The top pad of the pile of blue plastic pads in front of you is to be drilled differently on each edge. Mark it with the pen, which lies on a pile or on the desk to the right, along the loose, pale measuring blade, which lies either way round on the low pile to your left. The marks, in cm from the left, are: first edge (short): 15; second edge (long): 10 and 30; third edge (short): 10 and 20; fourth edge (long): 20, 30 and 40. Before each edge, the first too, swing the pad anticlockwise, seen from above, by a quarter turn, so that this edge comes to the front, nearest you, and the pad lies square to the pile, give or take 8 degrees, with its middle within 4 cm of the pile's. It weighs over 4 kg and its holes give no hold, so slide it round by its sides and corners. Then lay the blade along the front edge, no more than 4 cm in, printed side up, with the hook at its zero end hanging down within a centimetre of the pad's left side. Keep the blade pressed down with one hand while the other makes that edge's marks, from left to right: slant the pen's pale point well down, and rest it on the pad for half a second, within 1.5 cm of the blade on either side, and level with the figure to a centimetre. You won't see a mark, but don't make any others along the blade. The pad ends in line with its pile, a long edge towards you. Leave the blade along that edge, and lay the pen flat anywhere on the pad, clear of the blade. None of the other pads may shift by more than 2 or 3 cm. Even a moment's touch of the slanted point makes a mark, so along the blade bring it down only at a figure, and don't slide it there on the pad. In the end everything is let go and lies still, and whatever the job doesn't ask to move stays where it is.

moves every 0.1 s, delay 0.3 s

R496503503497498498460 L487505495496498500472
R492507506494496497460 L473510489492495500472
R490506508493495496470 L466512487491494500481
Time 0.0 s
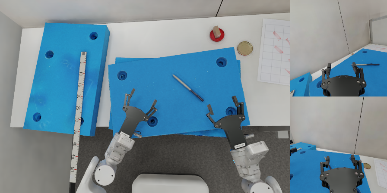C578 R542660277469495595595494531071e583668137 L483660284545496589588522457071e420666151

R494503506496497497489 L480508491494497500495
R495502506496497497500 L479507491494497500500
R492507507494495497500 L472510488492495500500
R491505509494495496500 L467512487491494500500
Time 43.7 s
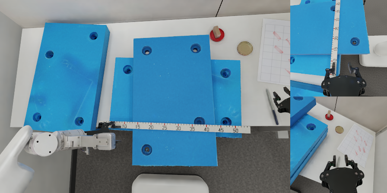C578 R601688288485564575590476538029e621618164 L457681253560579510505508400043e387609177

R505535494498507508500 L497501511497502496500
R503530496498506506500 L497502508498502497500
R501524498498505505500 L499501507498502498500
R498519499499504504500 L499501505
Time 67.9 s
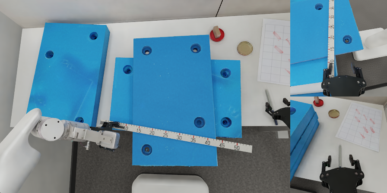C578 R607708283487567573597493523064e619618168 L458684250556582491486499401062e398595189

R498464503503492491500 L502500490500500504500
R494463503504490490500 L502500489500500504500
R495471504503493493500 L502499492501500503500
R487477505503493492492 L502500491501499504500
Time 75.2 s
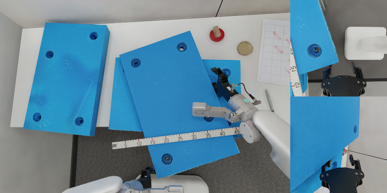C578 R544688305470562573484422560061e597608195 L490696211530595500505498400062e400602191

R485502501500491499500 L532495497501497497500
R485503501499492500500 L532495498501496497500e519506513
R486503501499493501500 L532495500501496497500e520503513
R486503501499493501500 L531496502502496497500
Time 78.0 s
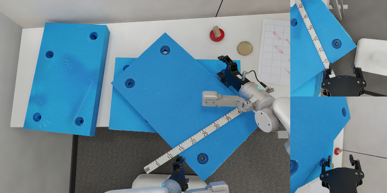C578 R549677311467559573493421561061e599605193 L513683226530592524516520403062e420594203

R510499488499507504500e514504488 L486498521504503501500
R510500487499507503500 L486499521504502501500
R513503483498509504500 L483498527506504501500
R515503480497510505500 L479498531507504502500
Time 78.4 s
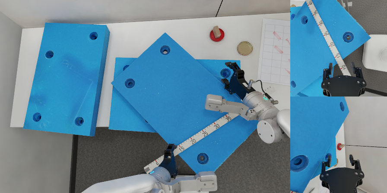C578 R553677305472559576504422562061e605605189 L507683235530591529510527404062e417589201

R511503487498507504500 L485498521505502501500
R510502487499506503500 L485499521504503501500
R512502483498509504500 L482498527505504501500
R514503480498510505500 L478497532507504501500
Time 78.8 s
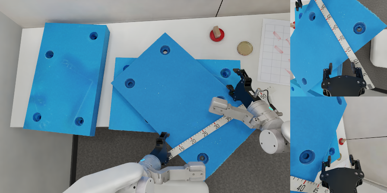C578 R558677299479559578516424563061e610606184 L500682245530589535505535406062e414586199

R510502487499507503500 L486499520505503501500
R511503486498507503500 L485499520504502502500
R512502483498509505500 L483498526506504501500
R514503482498509505500 L479498530506504501500e492505496
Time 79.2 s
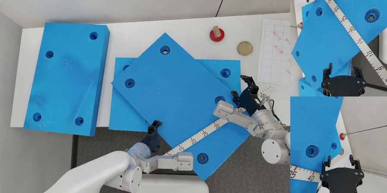C578 R562677293485559579527426561061e614607179 L493682255531586540499542409062e412585198

R510503487498506503500 L484500520504503501500e493507498
R509502489498506503500 L489500516503502500500
R508501489499506503500 L491500515503502501500
R507502490499505502500 L489500515503502501500
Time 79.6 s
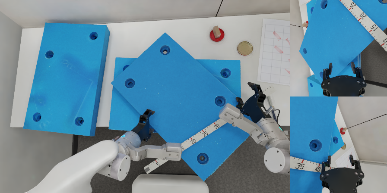C578 R567677287491561579539429559061e617607174 L486681266532583545493550414062e410585197

R506503491499504502500 L492501511502502501500
R505502493499503502500 L492501509502501501500e495508499
R505502494499503501500 L495501507e495509499
R504501496 L496501506501501499500
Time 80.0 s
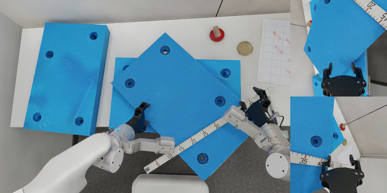C578 R570677283495561579546431556061e619608172 L482680272533582548490553416062e409586196

R503502496499502501500 L497500507
R503502495499503502500 L496501506501501500500
R503501495 L496501505
R502501497 L497501503501501501500
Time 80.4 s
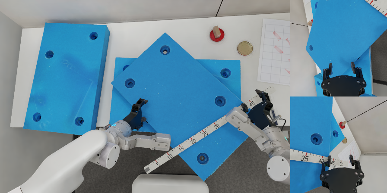C578 R571678282496562579548432555061e620608170 L480680275533581549488555417062e408587196

R502501499 L499501502
hold
hold
hold
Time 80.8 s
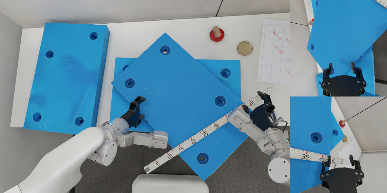C578 R572678280497562578550433555061e620608169 L479680276533580550487556418062e408588196

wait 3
R505501492499505502500 L491500512502502500500
R511502484498510504500 L483500524505504501500
R510502484498509504500 L480501525505503502500
R511502484499509504500 L481501524505504502500
R512502482499510504500 L480500527505505501500e498513501
R511503483498508503500 L480501525505503501500e498514501
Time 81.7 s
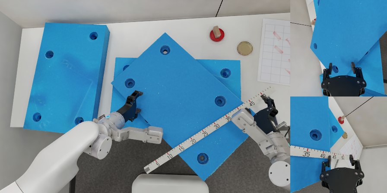C578 R575678277502563577558436551061e621608167 L475680283535578552483560422062e408589196

R511502483498508504500 L481500526505503501500
R513502482498510505500 L481499528505505501500
R512502484498509503500 L481500525505503501500
R511502484498509503500 L480501525505503502500
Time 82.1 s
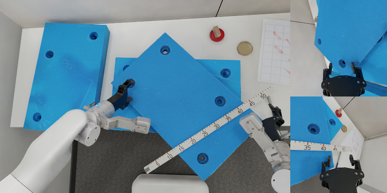C578 R580678269509565575569442543061e623609162 L467679295538574556476566429062e409593197

R511502482499510504500 L480501527506505502500
R511502484499509504500 L481500525505503502500
R510503485498508504500 L481502524505503502500
R510503485498509504500 L481501528506505502500e520526509
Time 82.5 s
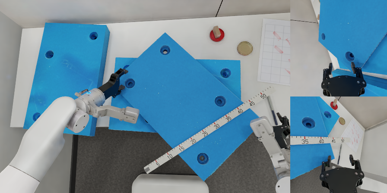C578 R584679263515568572577446535061e625609159 L461679305540570559471571436062e411597199

R509503487499508503500 L481502525505503501500
R504511493500504501500 L489511515502501500500
R501519497 L495519507
R500525498 L499525502
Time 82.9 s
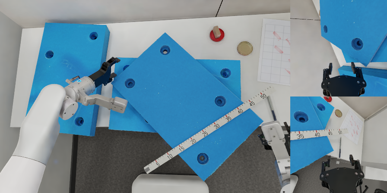C578 R589680256520570568585452524061e626608155 L452678317543566562465575444062e419606203

R499525499 L500527500
R496516501 L502517498
R494507503 L503506497e491496498
R493500505500499501500 L501499497
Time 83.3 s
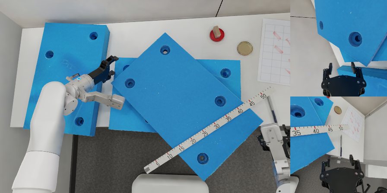C578 R589687256521570569585452523061e626610156 L451686319543566562464575445062e426614204

R492499504 L502497498
R492497504501499501500 L503498499501500500500
R491496504501498501500 L503498499
R490496507 L499499499
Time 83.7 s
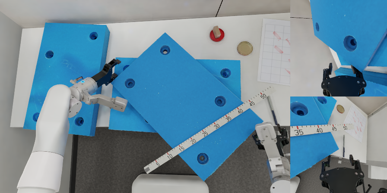C578 R587690257520571568585453524061e625611158 L452689317543566562464575445062e426616204

R487496511501498501500 L496499500
R484496516502497501500 L492500501500499499500
R481494518502496501500 L490501500500497499500
R479494521502495501500 L488501498499497498500
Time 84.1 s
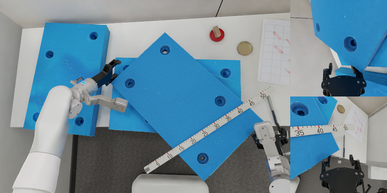C578 R587690258520571568585453524061e624612159 L452689317543565563464576445062e424615203

R477494524502495501500 L487499498499497498500
R476494526502495502500 L486499496498496497500
R476494526502494502500 L488500494497496497500
R477493527502494501500 L492499491497497496500
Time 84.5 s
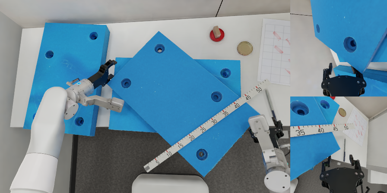C578 R584690263519570568583451527061e622613164 L448689317541565563467576444062e422615203

R478493527502493500500 L494498489496497495500
R478493527502492500500 L497499486494497495500
R478494527502491500500 L499499485494497494500
R479494527502490499500 L503499482493497493500
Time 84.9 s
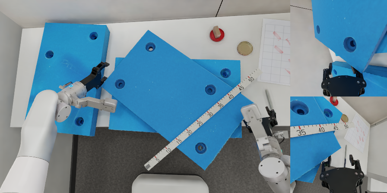C578 R580690272516570569581450531061e619614170 L440690314539566563473574439062e417613201

R480493527502489499500 L506500479492497493500
R483493527502488499500 L510499476492497493500
R485494527502488499500 L512499475492497493500
R486494526502488498500 L515498474492497492500
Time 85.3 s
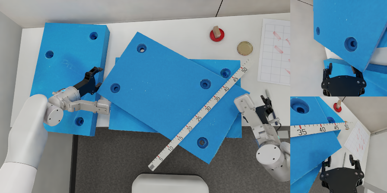C578 R578690282512569571575446540060e615614176 L435690308538570560483570430062e409610197

R485493525502488498500 L516498474492496493500
R484493524502488499500 L518498473492497493500
R484493523503488499500 L520498472493497493500
R484493523503488499500 L521498473493497494500
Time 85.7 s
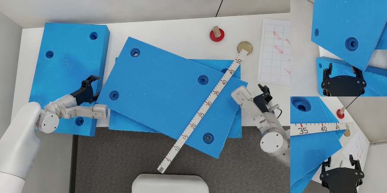C578 R578690292504569573564442551060e612612181 L433691298537574556496561421062e401605192

R483494522502488498500 L522498473492498494500
R482494521502488498500 L522498473492498495500
R481494521502488499500 L522498473492498496500
R481495521502488499500 L523498472492498496500
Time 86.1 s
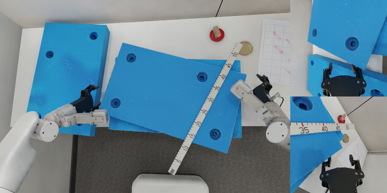C578 R578690300498567574555439557060e609611184 L434691289536577552506554416062e395603187

R481495520503488498500 L524498472492498496500
R480496519503488498500 L524499473493498497500
R479497518502488498500 L524499473493498497500
R479497517502489499500 L524499474493498497500
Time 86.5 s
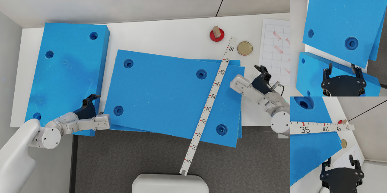C578 R578689308491566575544435562061e605611188 L437692280534582546514544411062e392600183

R480497515502491499500 L523498477494499497500
R480498511501492500500 L521497482495500497500e497503496
R485499506500495500500 L513497491497500498500e497504497
R490499502 L507497497
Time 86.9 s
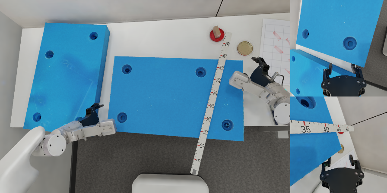C578 R577689315486565575533432565061e599611193 L440693271531586541520536409062e390599181

R493499500 L505497499500501499500
R495499500500499501500 L502497500
R498499501 L500498501501500499500
R501499501501500500500 L497498501
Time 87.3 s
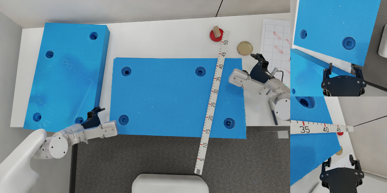C578 R576688317483565574529431566061e597612194 L441693268531587539522533408062e389600180

R502500501 L496498501501499500500
L497499501
hold
hold
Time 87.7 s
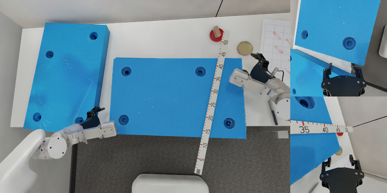C578 R576688317483564575529431566061e597612194 L440692269532586540523534409062e388599179

hold
R504484499499505504500 L498480500500494497500
R507469499497509509500 L497462499500489495500
R511470496498510511467 L513468498501488494480
R514482491499509509467 L530485494501489494480
R512493489499506507478 L530496490500493495487
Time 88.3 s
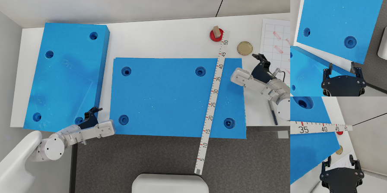C578 R578684316484565574538435566061e599611193 L439685268531586542532532411062e387599177

R513497487499506507495 L530500489500494496500
R516503482499507507500 L533501490500492495500
R519507480498507507500 L537501488499493495500
R519508480498507508500 L535501488499492495500
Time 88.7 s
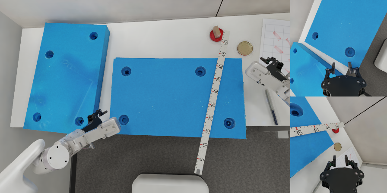C578 R582679313484565575551440562029e605608188 L449681266530583547545531416043e386599175

R518506480498508508500 L537501488500492495500e506518508
R518507479498507507500 L536502488500493496500e508520509
R517507480498507507500 L537502488499493495500
R518507480498508508500 L537502488500492495500
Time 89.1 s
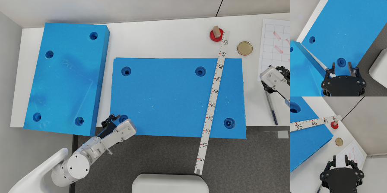C578 R589681305485564575563448557029e612609181 L462681263529581551558528423043e388603178

R517507480498507508500 L536502488500492495500
R518508480498507507500 L537502487499493495500
R517509481498507507500 L537501489500492495500
R516509481499507507500 L537500488500493495500
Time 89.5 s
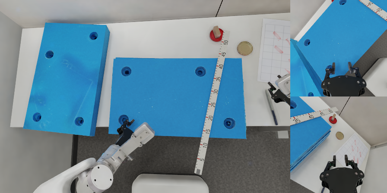C578 R597684296486565575576458550029e618609173 L478681258527578556570523433043e393611184

R514511484499507508500 L537501487499493494500
R512514485498507508500 L537501489500492494500
R511515487498507507500 L537501488500492495500e528524512
R508518490498507507500 L537501488499492495500e530524512
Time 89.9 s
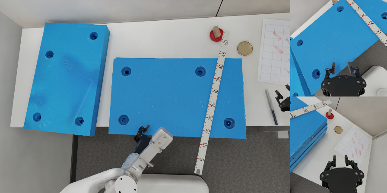C578 R603688289486564575585468543029e621610167 L491681254525577559580518443043e402618190

R505521492498507508500 L537502488499492494500
R505522493498507507500 L536502489500492495500
R503525496497507507500 L536502488499492495500
R500526498498507508500 L536501488499492495500
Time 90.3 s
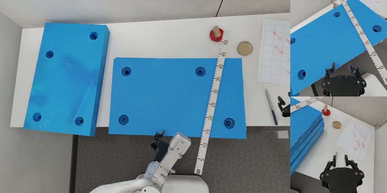C578 R606693285487564575591478535029e622612165 L504681251523575562587513452043e412625194

R498525499498506507500 L533501490500493495500
R499518498498503504500 L522502493500496497500e522498508
R498513500499502503500 L516502494499496498500e518492509
R498513500499503504500 L515499497500496498500
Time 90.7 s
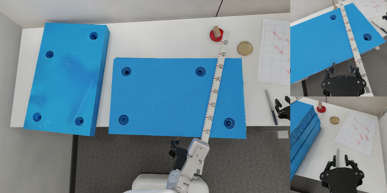C578 R608702284488565575596489526029e620616166 L518681246520573565593507464043e425632198

R498513500499503504500 L517499496500497498500
R498511500499503503500 L513500497500497499500e518475514
R498509500500502502500 L510498499502497500500e516476512
R498507500500501502500 L508498500502498500500
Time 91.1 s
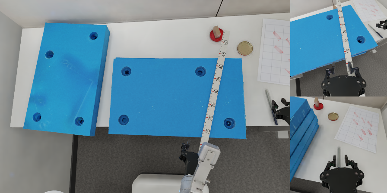C578 R608709284488565575598495521029e618619168 L526682243519573565595502470043e435629201

R499506499499502502500 L507499499500499499500
R499505500 L506500499500498499500
R499506500500501502500 L507500498e511488505
R499506501 L507499499501499499500
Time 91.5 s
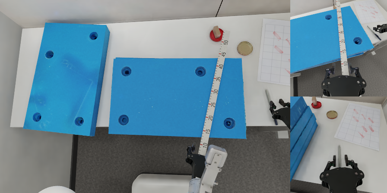C578 R608712284488565575598498518029e617621169 L530682243517572567596502473043e441623205

R499504500 L504499500
R498501500 Le503495502
R498500500 Le502494502
hold
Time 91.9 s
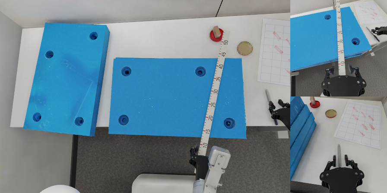C578 R608714284488565575599499517029e617622169 L532682242517572567597500475043e443621206

hold
hold
hold
hold
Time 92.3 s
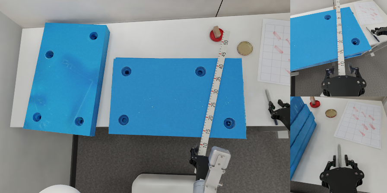C578 R608714284488565575599499517029e616622170 L532682242517572568597500475043e444620206

hold
R499511499499502500500 L500511501
R498523498 L500522502
R498521498 L499520500
R500513498 L499511499e505494502
R501507499 L500507499e505490503
R501507499 L499504502
R500505499 L499503501
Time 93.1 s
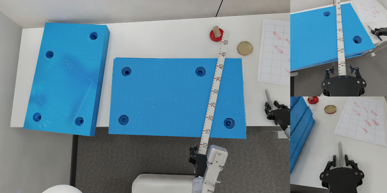C578 R607720284489566575599500515029e614625171 L532688242517572567597500476043e445621205

R500504499
R500504498499501500471 L500500500499500500460
R500504497499501500471 L500500499499500500460
R500503497500500500484 L500500500500500500471
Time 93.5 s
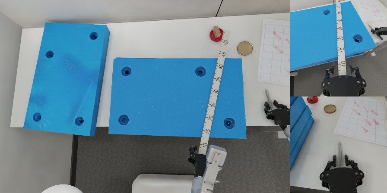C578 R607721284489565575599500515029e614626172 L532690243517572568597500475043e446619206

R500502498500499500493 L500499500500500500477
R500502498499499500493 L500499500500500500477
R501502498499500500493 L500500501500500500477
R501502499 L500500501
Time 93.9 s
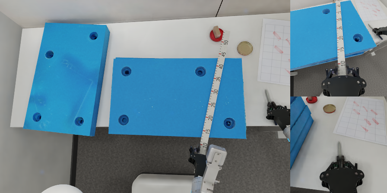C578 R607721284489565575599500514008e613627172 L532690242517572567597500475024e446619206

R501502499
R501502499
R501502499
R501495498 L500494500
R501489498 L500488500
R502476500 L501478500e501480505
R503466502 L501472500e502474505
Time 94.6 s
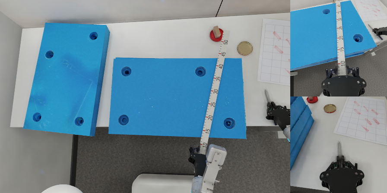C578 R606721284489565575599500515008e614626172 L532690243517572567597500475024e446619206

R503460503 L492479504502505500490
R503459503 L484492505501510500490
R503472502 L483500505500507501490
R503472502501495496493 L486500504501506500490e482483499
